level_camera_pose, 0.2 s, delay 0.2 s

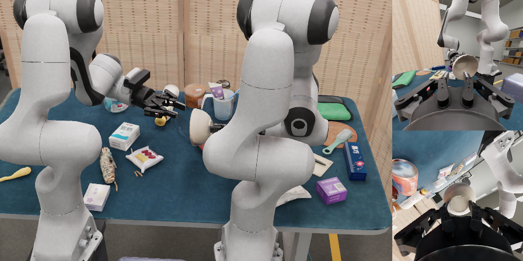R 61 905 1201, -97 12 21, -24 -53 -81, 49. L -62 899 1292, 88 7 -48, -48 2 -88, 40. Camera 1088, 0 61 80, 100 0 0
R515726550403512521476447419049 L485725573588507452452502412040

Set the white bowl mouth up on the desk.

R515722554403500524479450416038 L489722577590500457457500410040
